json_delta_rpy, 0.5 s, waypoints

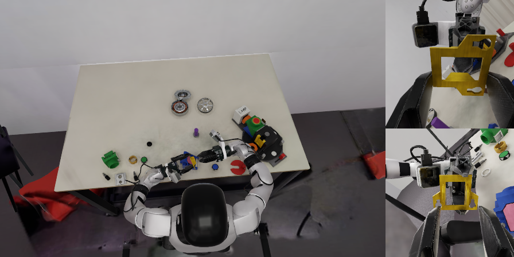R 272 -20 136, -20 98 -9, 75 10 -66, 41. L 268 22 127, 31 -93 21, -59 -36 -72, 50. Camera -100 35 1049, 49 -3 -87, -5 -100 0

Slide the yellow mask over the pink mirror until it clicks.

{"right": {"position": {"x": -7.8, "y": 24.3, "z": 1.1}, "rotation": {"roll": 0.4, "pitch": 0.0, "yaw": 0.5}, "grip": 0.49}, "left": {"position": {"x": 0.0, "y": 0.1, "z": -0.2}, "grip": 0.43}}
